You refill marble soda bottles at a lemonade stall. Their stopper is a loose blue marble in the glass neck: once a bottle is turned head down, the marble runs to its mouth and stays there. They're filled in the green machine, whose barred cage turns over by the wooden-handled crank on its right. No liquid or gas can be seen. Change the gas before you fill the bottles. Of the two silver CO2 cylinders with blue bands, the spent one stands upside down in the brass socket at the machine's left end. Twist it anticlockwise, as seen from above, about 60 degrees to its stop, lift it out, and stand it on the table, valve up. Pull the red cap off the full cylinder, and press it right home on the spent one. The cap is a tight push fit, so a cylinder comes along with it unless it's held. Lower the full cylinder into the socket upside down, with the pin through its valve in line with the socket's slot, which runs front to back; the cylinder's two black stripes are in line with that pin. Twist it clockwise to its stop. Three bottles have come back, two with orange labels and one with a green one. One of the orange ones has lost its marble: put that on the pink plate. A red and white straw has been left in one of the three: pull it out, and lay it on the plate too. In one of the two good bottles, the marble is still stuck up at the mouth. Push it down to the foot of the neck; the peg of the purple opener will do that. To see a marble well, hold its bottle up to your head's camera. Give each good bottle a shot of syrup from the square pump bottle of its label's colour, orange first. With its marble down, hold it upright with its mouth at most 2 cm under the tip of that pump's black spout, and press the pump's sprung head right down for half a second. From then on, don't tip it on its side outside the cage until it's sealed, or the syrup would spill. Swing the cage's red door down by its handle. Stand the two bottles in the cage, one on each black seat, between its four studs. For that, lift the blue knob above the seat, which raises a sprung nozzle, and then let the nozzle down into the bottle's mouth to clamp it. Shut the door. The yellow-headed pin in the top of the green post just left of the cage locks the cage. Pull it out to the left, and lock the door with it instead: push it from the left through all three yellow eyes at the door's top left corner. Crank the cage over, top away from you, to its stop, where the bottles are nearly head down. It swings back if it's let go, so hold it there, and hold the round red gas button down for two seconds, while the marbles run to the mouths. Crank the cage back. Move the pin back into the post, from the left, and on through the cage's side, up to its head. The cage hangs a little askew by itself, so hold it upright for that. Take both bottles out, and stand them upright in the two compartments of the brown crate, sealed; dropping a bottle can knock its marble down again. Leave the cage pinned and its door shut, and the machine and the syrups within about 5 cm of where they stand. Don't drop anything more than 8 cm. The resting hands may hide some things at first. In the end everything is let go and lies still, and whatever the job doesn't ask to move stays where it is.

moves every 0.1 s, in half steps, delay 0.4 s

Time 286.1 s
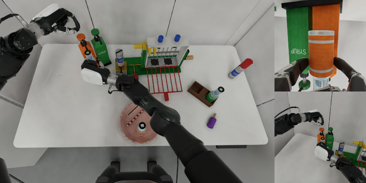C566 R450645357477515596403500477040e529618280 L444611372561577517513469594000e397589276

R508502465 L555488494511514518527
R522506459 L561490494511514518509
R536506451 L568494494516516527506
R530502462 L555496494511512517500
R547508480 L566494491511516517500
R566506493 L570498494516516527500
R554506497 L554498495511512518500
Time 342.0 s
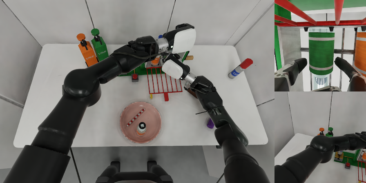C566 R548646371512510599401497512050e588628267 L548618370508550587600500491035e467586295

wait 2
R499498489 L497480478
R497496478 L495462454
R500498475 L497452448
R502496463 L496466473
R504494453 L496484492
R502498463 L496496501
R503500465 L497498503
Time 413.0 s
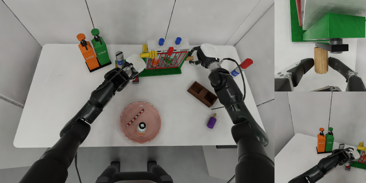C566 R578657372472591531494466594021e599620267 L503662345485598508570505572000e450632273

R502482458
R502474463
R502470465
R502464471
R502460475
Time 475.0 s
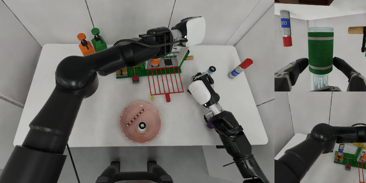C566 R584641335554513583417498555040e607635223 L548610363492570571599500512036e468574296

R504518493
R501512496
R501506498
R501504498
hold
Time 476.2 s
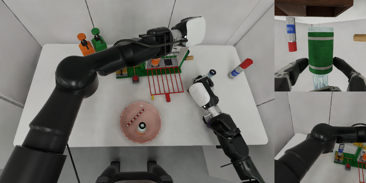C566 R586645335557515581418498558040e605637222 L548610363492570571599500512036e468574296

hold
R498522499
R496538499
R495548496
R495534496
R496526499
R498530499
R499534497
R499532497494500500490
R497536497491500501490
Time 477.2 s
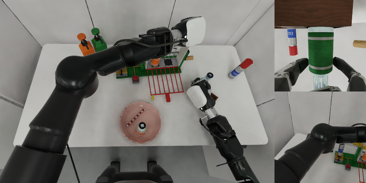C566 R586650334557513581419497558040e602639222 L548610363492570571599500512036e468574296

R498542495491500501490
R496544494491498501490
R492548491489498501490
R492554491487498500490
R491552490487498502490
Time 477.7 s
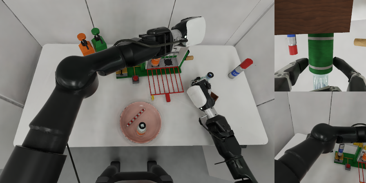C566 R587650335558509581419495558040e601640222 L548610363492570571599500512036e468574296

R491548489487498502490
R491544489487498500490
R491544489487498500490
R491544489487498502490
R491544489487498502490
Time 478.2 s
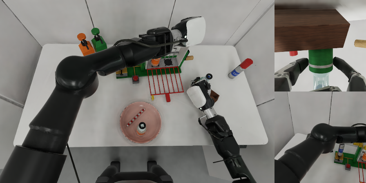C566 R587652336558508581419495558041e600640223 L548610363492570571599500512036e468574296

R491544489487498502490
R493544489487498502490
R493544489487498502490
R491544489487498500490
R491544489487498500490
R493542489487498502490
R493544489487498502490
R493544489487498500490
R500500500500500500490
hold
R498504499
R498508499
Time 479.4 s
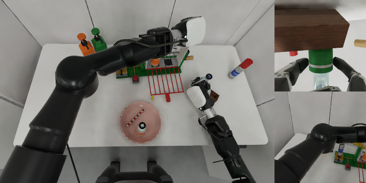C566 R587652336558508581419494558041e600640223 L548610363492570571599500512036e468574296

R499508497497500501523
R499508497497500501523
R498508499497500501519
R501508498498500499506
R501504498
R503504499
R503504499
R493500485
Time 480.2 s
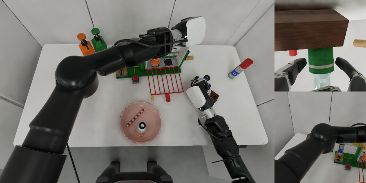C566 R586652336557508581419494558051e600641222 L548610363492570571599500512036e468574296

R484498473
R483496475
R482496479
R484494480
R484494480
R487496483
R486496487
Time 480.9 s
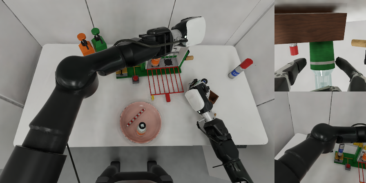C566 R584652332557509582418494558051e600641219 L548610363492570571599500512036e468574296

R486496487
R486496487
R487498487
R491498490
R493498496
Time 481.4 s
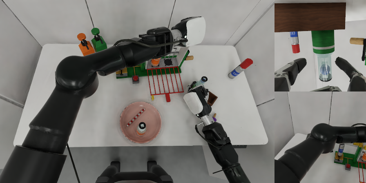C566 R582651328557508581419494558051e599641216 L548610363492570571599500512037e468574296

R496498499
R496498501
R496498501
R496496501
hold
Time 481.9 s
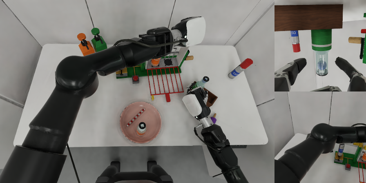C566 R580651326557509581419494558051e599642214 L548610363492570571599500512037e468574296

hold
hold
hold
hold
R490496499499498516485 L487488494
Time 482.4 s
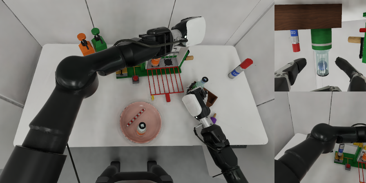C566 R580651326557509582419494558051e599642214 L548610363492570571599500512037e468574296

R482494496496498530485 L474478485
R478490497497498535494 L458476488500502500500
R476490496498498535500 L450482491
R475488498498498535500e471516492 L445492494
R477488499498496537500e468518493 L445500494
R478486501498498537500 L446512496499498502500
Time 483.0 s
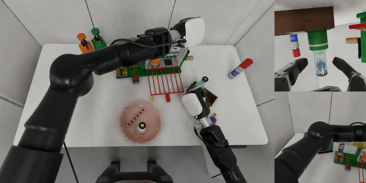C566 R578651326555518581420485558043e597642213 L546609361492570571599500511037e464573297

R480488504498498537500 L447520501500496500500
R477488505498498537500 L460530512
R480486508499498534500 L474536521
R487486506499498521500 L486530516
R487486508500498523500 L493516508
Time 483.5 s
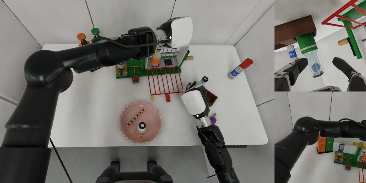C566 R572649326544537582427462557043e592645213 L535607359492570571599500511037e452573298

R482486509498498531500 L500506500
R482486511498498531500
R484486509499498527500
R487486508500498523500
R489488509499498523500
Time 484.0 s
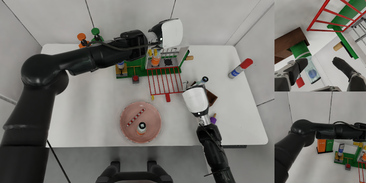C566 R567648327530551581440444557043e588647214 L530612362491570570599499514037e448576298

R490488509499498523500
R490488509499500521500
R494490506499500516500
R497494503499500508500
R501496503
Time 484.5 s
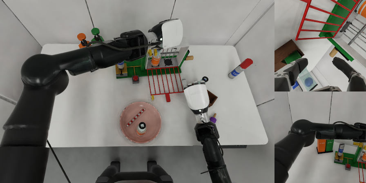C566 R564646328516558580452434557043e584649215 L530612362491570571599499513037e448576298

R501498503
R501496503
R504498501
hold
hold
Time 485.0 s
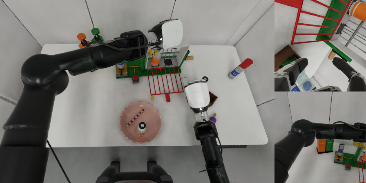C566 R562645329511559580456431557043e583649216 L530612362491570571599500513037e448576298

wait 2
R499498502501500503500e499500502
R495494502502500507500e499500504
R492492506502498513500e496502507
R487486508502498520500e494502511
R482480511504496525500e491502514
R481474512504496531500e490502516
R478472516505496535500e489502520
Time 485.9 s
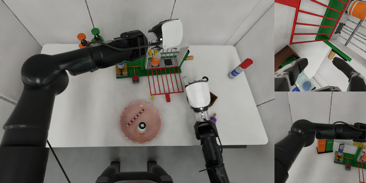C566 R562644330508559580460428557043e582650217 L530612362491570571599500513037e448576298

R479470518503496539500e488502521
R476468519504496544500e485502525
R480466521503496547500e485502526
R480468523502496549500e484502528
R483470524501498551500e484502528
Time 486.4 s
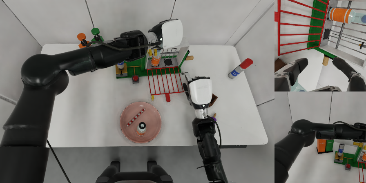C566 R558639333488557581481418554043e580650221 L530612362491570571599500513037e448576298

R483472526499498552500e483502530
R485476526496496554500e481500530
R485480526496496554500e481500531
R486486529494498553500e481500531
R484492528493496552500e481498531
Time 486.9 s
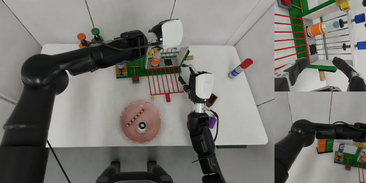C566 R555632337464546581515417553043e577651226 L530612362491570571599500513037e448576298

R481496530489496551500e481498531
R480500529488496549500e481498530
R476504528488496547500e481496530
R474506525487496544500e482496528
R473510524484494541500e483496526
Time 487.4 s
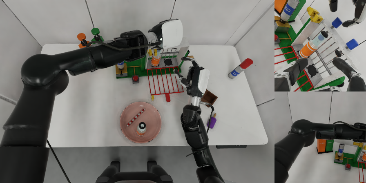C566 R551629344441524577553440560043e573650234 L530612362491570571599500513037e448576298

R469512521485494537500e483496524
R470512519486494533500e484496522
R469514517486494529500e485496520
R472512514487494525500e487496519
R473510512489496520500e490496516
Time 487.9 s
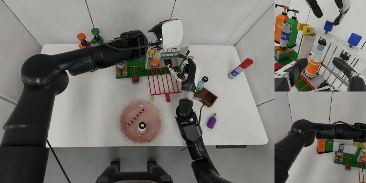C566 R545631350431507572568473568042e569650240 L530612362491570571599500513037e448576298

R478510509490496516500e491496514
R481508506492496510500e493498508
R489506502494498504500e496498505
R493504502e497500503
hold
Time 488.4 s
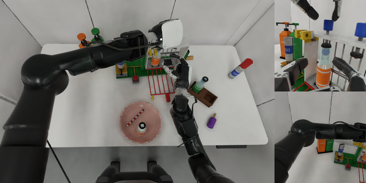C566 R539634353427498568568495573042e567649243 L530612362491570571599500513037e448576298

hold
hold
hold
hold
hold
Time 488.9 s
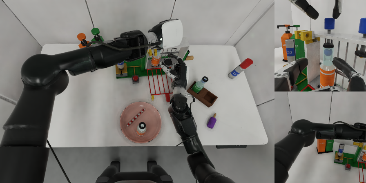C566 R537635353426498567567499574042e566649245 L530612362491570571599500513037e448576298

hold
R492504523500508500500 L498510512
R488508542500514500500 L497520520
R482502540501512503500 L495524521
R481496536501510503500 L497524516
R485498531502510501500e478486533 L500520513
R487498525502508501500e486488527 L500516513
R487496519502506501500 L500510506
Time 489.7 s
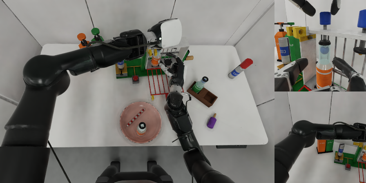C566 R536637358430499571571500570042e562648248 L529614364491570571599499513037e449577298

R488496517502506501500 L502504501
R487498514502506501500
R489498513500506500500
R489496513500506500500
R489496513502506501500
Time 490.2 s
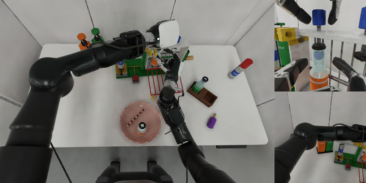C566 R533637364436498577577500564042e556645254 L528617367491570571599499513037e451579298

R492496510
R496498505e505494510 Le504490501
Re511496506 Le502490501
hold
R506498500 L501492503
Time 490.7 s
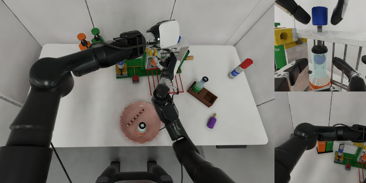C566 R530637367439498580580500561042e552644257 L529617367491570571599499513037e451579298

R506498500 L501496503
R504498499
hold
hold
hold
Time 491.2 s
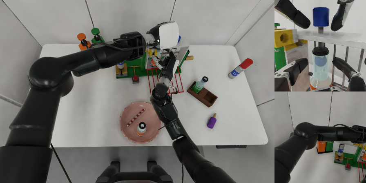C566 R530636367440498580580500560042e552643258 L529619367491570570599501513037e451578298

hold
hold
R500500500500500500492 L500500500500500500492
R500500500500500500492 L500500500500500500492
R500500500500500500484 L500500500500500500484
R500500500500500500484 L500500500500500500484
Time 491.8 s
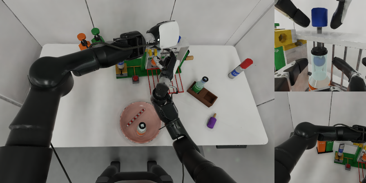C566 R530636367440498580580500560042e552643258 L529618367491570570599500513037e451578298

R500500500500500500486 L498500499500500500485
R500500500500500500492 L496502499499500502489
R500500500500500500492 L496502499499500502493
R500500500500500500492 L498502499500500500493
L498502499500500500493
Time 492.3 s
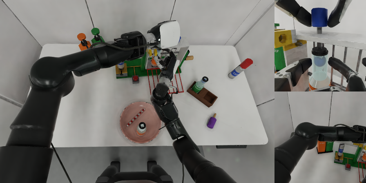C566 R530636367440498580580500560027e552643258 L530618367492570571599499513021e452578298

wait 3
L498488499
L498476499
L498468499
L496468499
L496478499
L496490499
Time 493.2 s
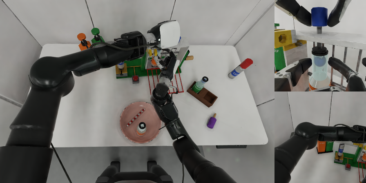C566 R530636367440498580580500560027e552643258 L530617367492570571599499513021e451578298

L496496499
L496496499
L496498501
L497498501
L497496501
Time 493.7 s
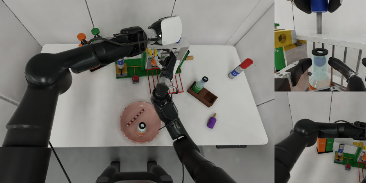C566 R530636367440497580580500560026e552643258 L530613367492570571599499513021e451575298

L497498501
L496498501
L497498501
L497496501
L497496501
L496498501
R500492500500500500478 L497498501
R500486500 L497498501
R499482496 L497498501
R501480492502496501490 L497498501
R501482485502492501490 L497498501
R505490480503490499490 L497498501
R501494477503490499490 L497496501
R502496475500488500490 L497498501
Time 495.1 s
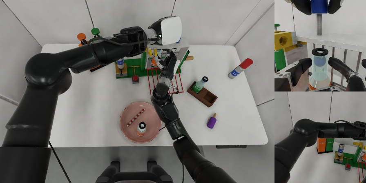C566 R530635366440498580580500560026e553643257 L530613367491570571599499513021e451575298

R501494466500484500490e555506483 L497498501
R504490463503482499490e565502482 L497496501
R506490470503486497490 L497498501
R506494477503490499490 L497498501
R501492479503490499490 L497496501
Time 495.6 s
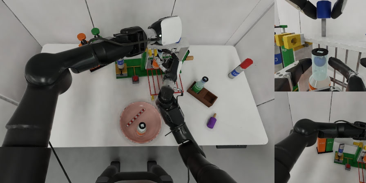C566 R531634361434498575575502566026e558645254 L530613367491570571599499513021e451575298

R500494481501490498490e541494497 L497496501
R500492483500490500490e546490501
R501488484503492499490 L497498501
R501484485506492500490
R501488485504492499490 L497496501
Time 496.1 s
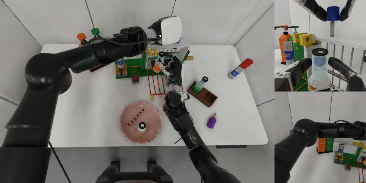C566 R532634355427498568568501573026e569646250 L530613367491570571599499513021e451575298

R501492492e527490503 L497498501
R499492496e519492506 L497498501
R496490499 L497498501
R496486501 L497498501
R497486501 L497498501
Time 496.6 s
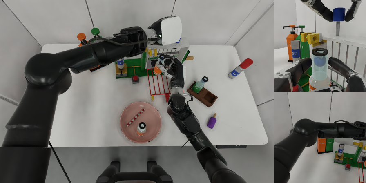C566 R532634352422499563563501578026e576645249 L530613367491570571599499513021e451575298

R497486501 L497498501
R497490501 L497498501
R500494500 L497498501
L497498501
L497496501
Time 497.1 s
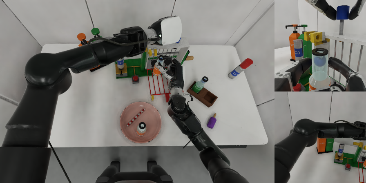C566 R531634351421499562562501579026e578644250 L530613367491570571599499513021e451575298

hold
L497498501
L497498501
L497506501
L497514501
L497520501
L499514502
L499512502
L497514501
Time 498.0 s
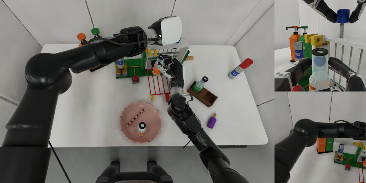C566 R531633351421498561561500579026e578644250 L530613367491570571599499513021e451575298

L497516501
L499516502
L499512502
L499506502
hold
